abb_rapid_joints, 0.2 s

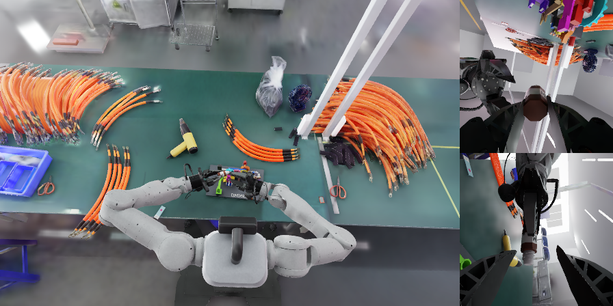R joints -69 -30 40 -118 -28 -20 1, 382 21 264, 38 92 -8, 22 0 98, 58. L joints -14 -27 59 -107 86 37 31, 400 73 249, 37 -93 -7, 90 38 -21, 26. Camera -104 26 1395, 48 0 -88, 3 -100 1
T_ROB_R: MoveAbsJ [-68.6,-30.1,40.3,-117.6,-27.8,-19.5,1.5], vmax, fine, tool0;
T_ROB_R: g_MoveTo 58.0;
T_ROB_L: MoveAbsJ [-14.4,-27.2,58.9,-107.3,86.4,36.9,31.4], vmax, fine, tool0;
T_ROB_L: g_MoveTo 25.9;

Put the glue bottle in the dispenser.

T_ROB_R: MoveAbsJ [-68.8,-29.3,40.5,-118.2,-27.5,-19.5,1.4], vmax, fine, tool0;
T_ROB_R: g_MoveTo 58.4;
T_ROB_L: g_MoveTo 0.0;
